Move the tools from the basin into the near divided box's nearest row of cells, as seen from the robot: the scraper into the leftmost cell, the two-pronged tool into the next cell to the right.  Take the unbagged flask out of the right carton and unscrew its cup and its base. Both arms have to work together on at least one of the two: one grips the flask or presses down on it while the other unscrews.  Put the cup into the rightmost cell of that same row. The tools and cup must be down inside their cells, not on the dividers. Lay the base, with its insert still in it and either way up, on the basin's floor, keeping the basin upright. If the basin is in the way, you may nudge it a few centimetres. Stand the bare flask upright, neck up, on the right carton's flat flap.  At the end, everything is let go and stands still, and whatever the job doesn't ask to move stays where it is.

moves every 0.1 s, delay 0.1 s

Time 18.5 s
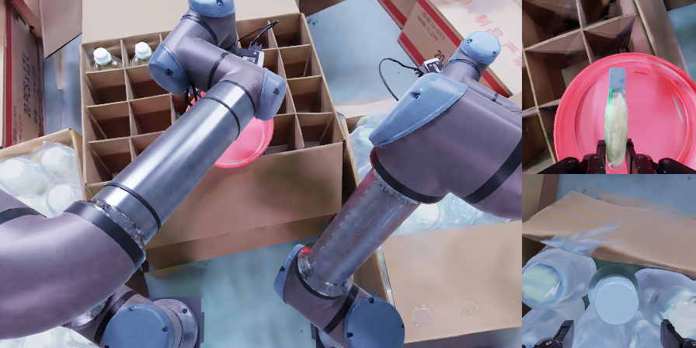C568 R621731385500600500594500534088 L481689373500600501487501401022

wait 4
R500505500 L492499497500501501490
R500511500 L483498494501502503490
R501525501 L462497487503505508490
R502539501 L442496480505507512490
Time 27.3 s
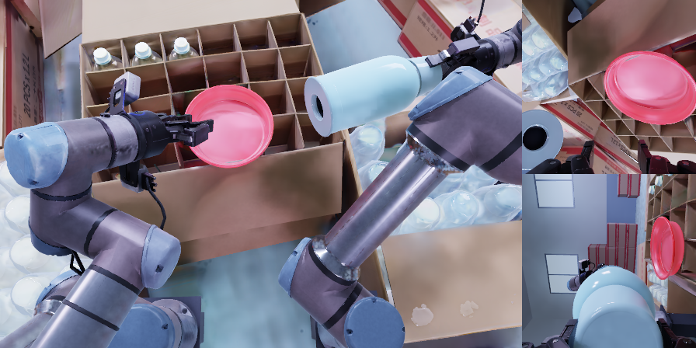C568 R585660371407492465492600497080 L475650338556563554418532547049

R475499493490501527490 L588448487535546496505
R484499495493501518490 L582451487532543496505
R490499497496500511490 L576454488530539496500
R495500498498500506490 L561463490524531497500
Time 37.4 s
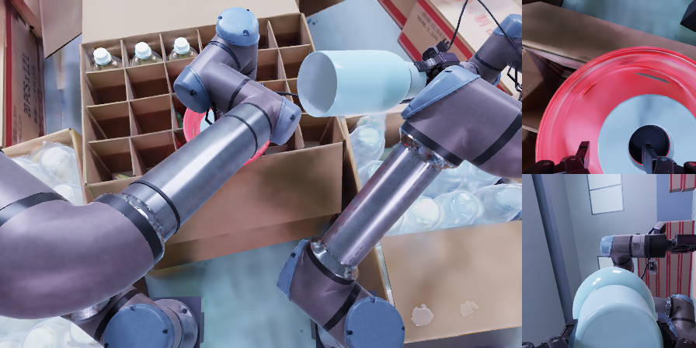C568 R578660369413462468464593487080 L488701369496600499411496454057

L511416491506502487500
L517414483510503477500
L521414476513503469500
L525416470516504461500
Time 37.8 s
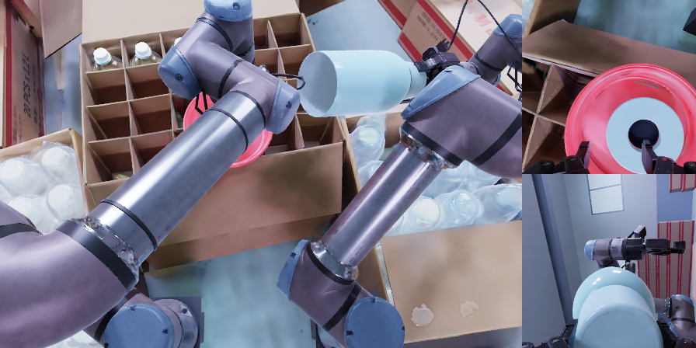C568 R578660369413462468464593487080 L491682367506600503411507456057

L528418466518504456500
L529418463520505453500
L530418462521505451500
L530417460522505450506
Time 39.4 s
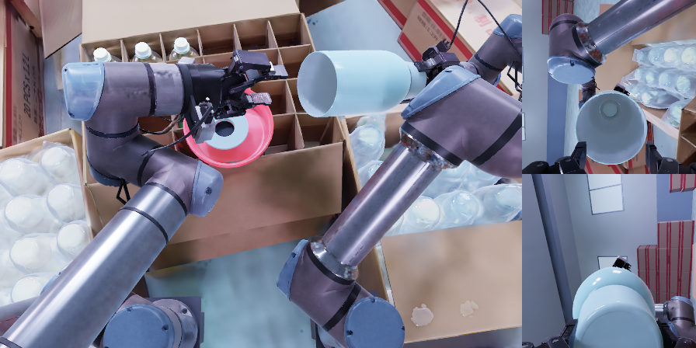C568 R578660369413462468464593487080 L510631344587538531465593487064

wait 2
L505502501
L510504502
L524509506
L536514510500499501500
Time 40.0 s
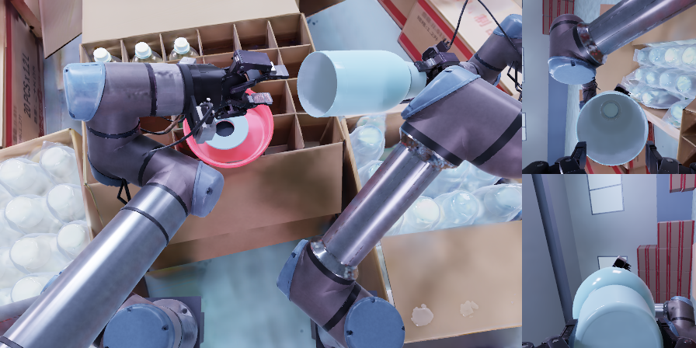C568 R578660369413462468464593487080 L510631345587537531465593487064

L546518513
L551520515
L551519515
L549519515
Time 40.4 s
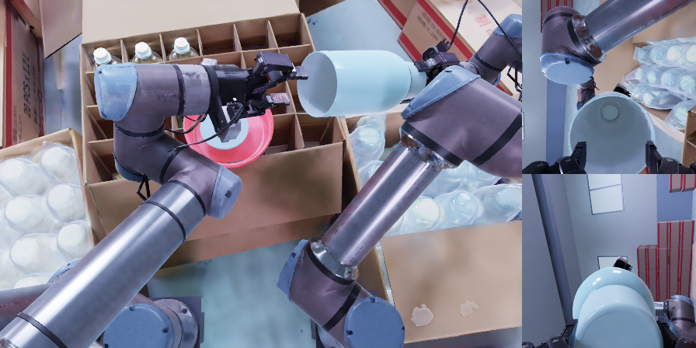C568 R578660369413462468464593487080 L520635347587538532464592487064

L545517515
L541516514
L533513512
L526511509
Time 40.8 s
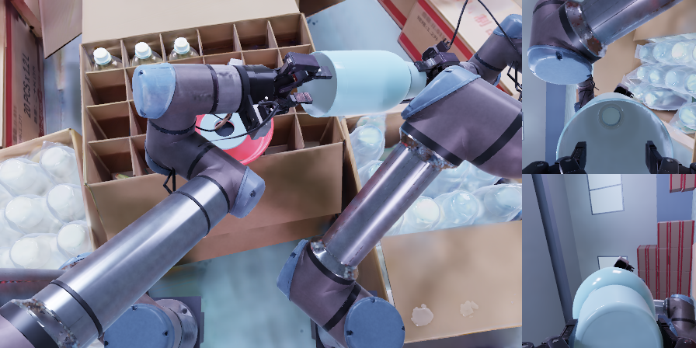C568 R578660369413462468464593487080 L531639351587538532464592487064

L517507506500499500524
L510504504500499500524
L505502502500499500524
L502500501500500500524
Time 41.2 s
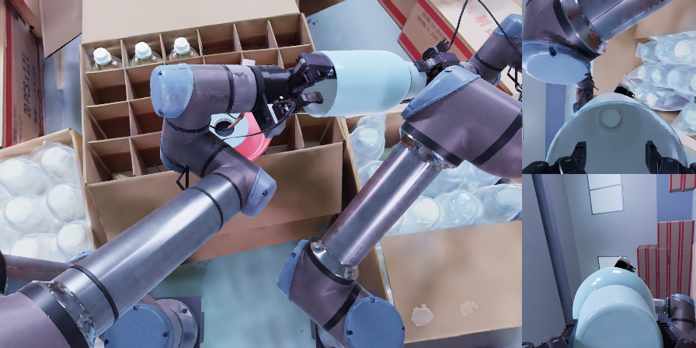C568 R578660369413462468464593487080 L535641353587538532464592486070

L501500501500500500512
hold
R500500500500500500514
R500500500500500500507
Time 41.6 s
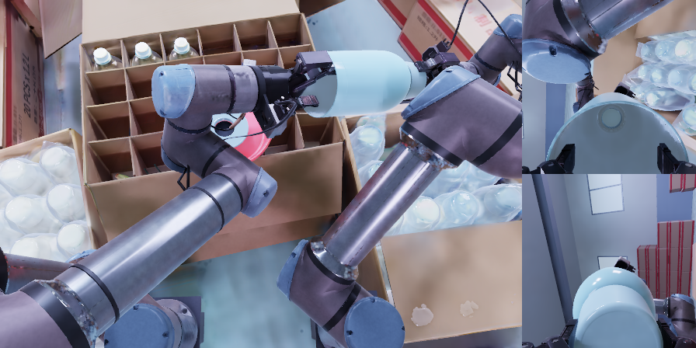C568 R578660369413462468464593487080 L536641353586538533464592486085

R496498499514506505508
R492497498528512510507
R488495496541518514507
R486494496550521517500
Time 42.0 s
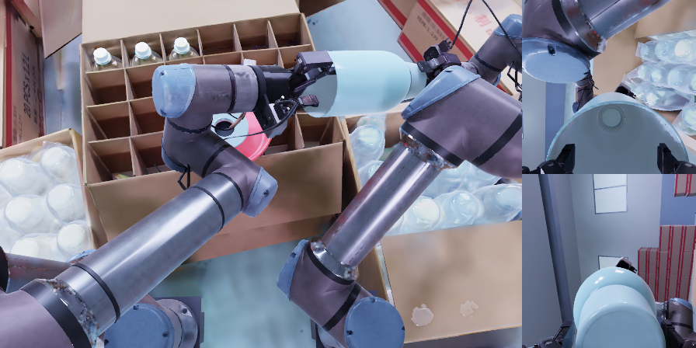C568 R577659369413462468461592497087 L536642353586538533464592486085

R489496496540517514483
R492497498529512510483
R495499499517507506483
R497500500508504503490
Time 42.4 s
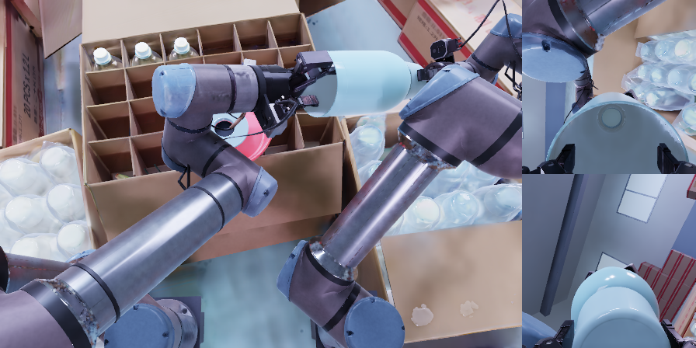C568 R575658368413462468452581533086 L536641353586538533464592486085

R498500500512505504486
R499500500518508506486
R499500500536515512486
R499500500552522518490
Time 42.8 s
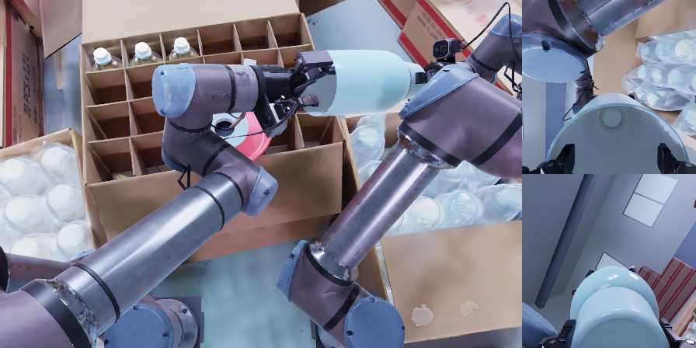C568 R574658368413462468451575544084 L536641353587538533464592487085

R500500500566528523490
R500500500575532526490
R500500501581535528490
R500500501584536530490
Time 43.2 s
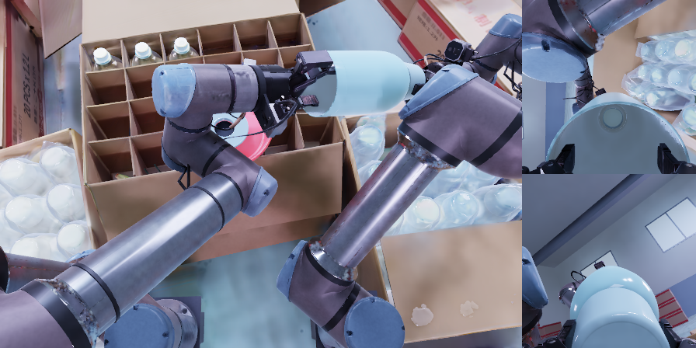C568 R574658368413462468455535582083 L536641353586538533464592486085

R500500501587538531488
R501500501590539532488
R501501500587537531488
R501501500585536530490
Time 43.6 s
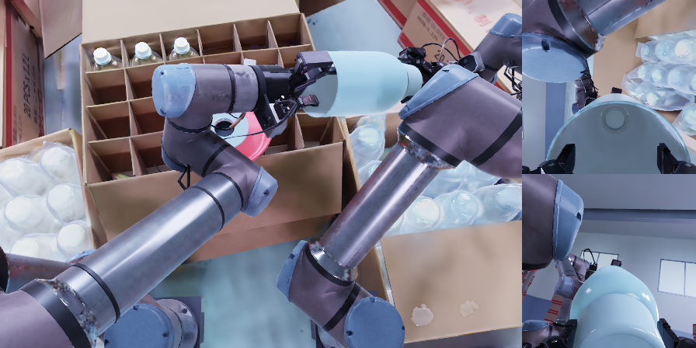C568 R574658368413462468479470593082 L536641353586538533464592486085

R501502501567529523490
R501502500549521517490
R500502501531513511490
R500502500517507506490
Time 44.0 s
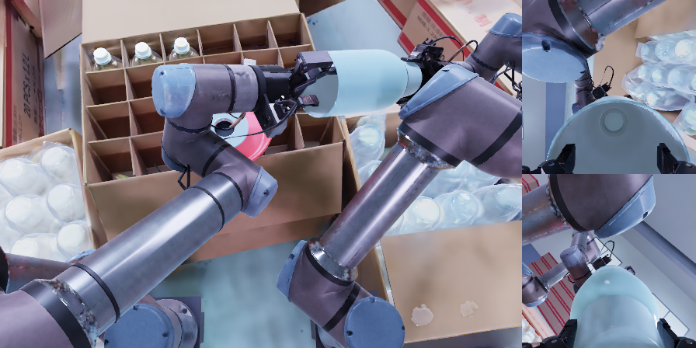C568 R574658368413462469509424565082 L536641353586538533464592486085

R500501500508503503490
R500501500503501501490
hold
hold
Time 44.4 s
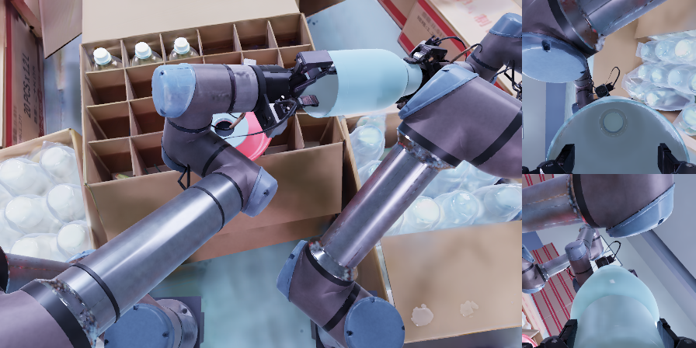C568 R574658368413462469515418555082 L536641353586538533464592486086

hold
hold
R497504506500500499514
R493506510500500499506
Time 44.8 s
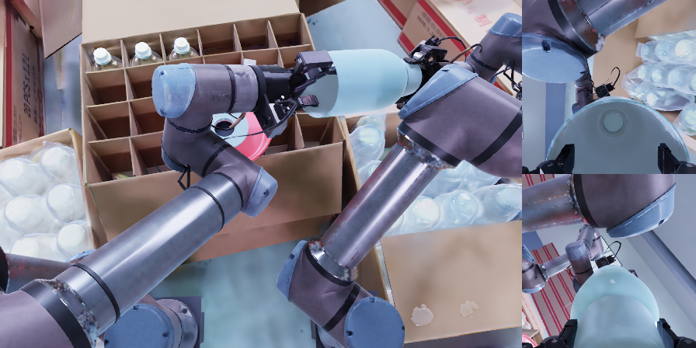C568 R574658368413462468515418555082 L536641353586538533464592486086

R493506510481492493506
R494505508463484487506
R496502505445477481505
R498500502433472477500
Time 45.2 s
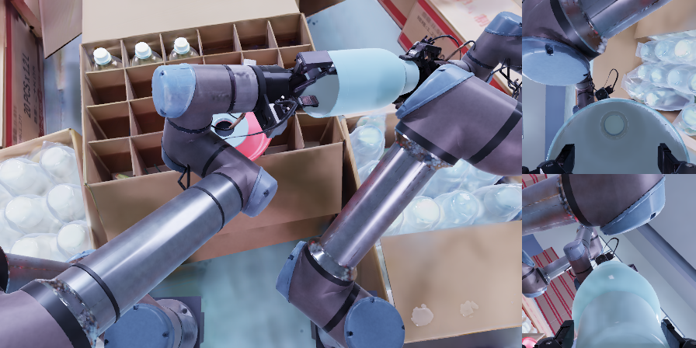C568 R573660370413463468508425566088 L536641353586538533464592486086

R499499501427469474500
R499500501424468473500
R499500501423467473500
R499500500422467472500
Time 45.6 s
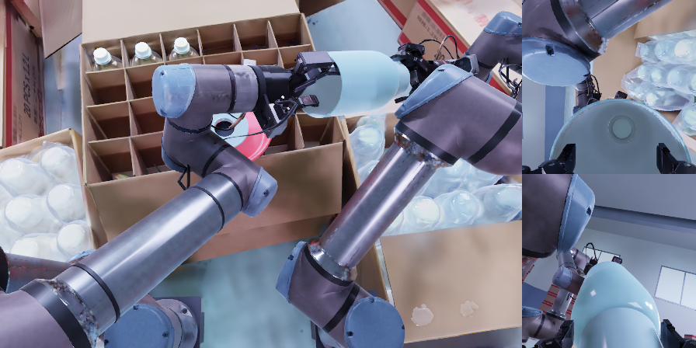C568 R573660370413463468477474594088 L536642353586538533464592486084

R499499500421466472500 L499500499
R499499500420466472500 L499500499500500500505
R499499500419466472500 L499500499500500500505
R499499500418465471500
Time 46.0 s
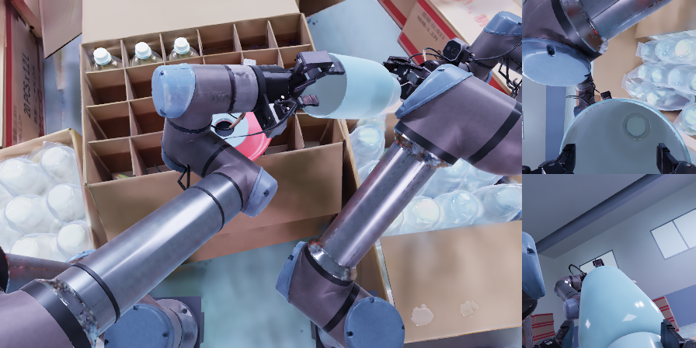C568 R572660370413463468454538581088 L536641353587538533464592487086

R499499500435473477482
R500499500453480483482
R501497497470488489482 L499502499
R503495495484493494490
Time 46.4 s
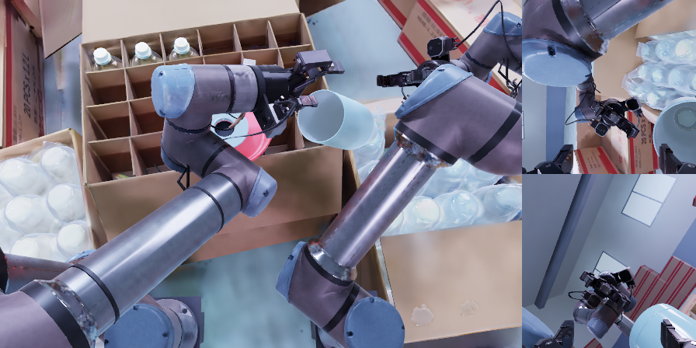C568 R572660370413463468452580537082 L536641353587538533464593487088

R504494493499500500494
R506493491511505504500
R505494492530513511500
R504495493546520517500
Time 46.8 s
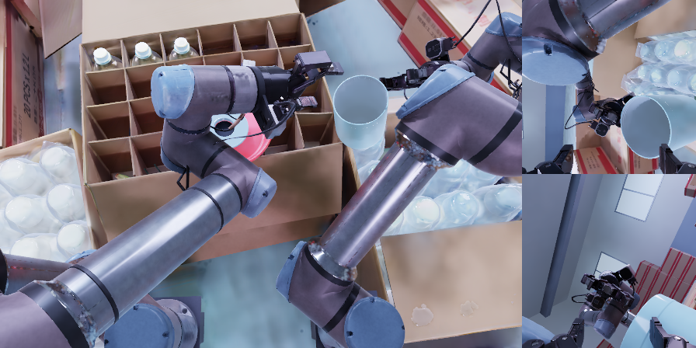C568 R573659369413463468453582532070 L535642352586538533464592486088

R503496496561526522500
R502497497570531525500
R502497498576533527500
R501497499579534528500
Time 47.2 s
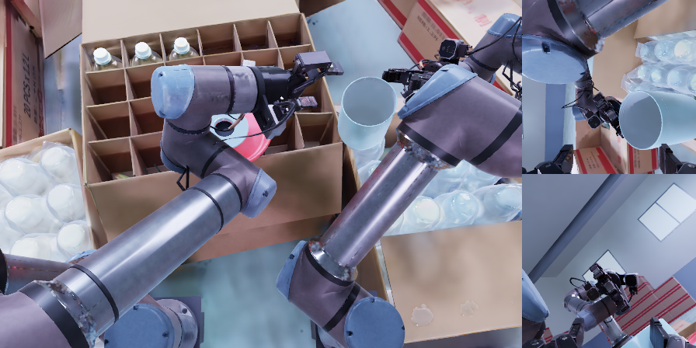C568 R574659368413463468452550572070 L535642352586538533464592486088

R502498500580535529500
R503499500582535529500
R504499501583536530500
R504499501585537530500
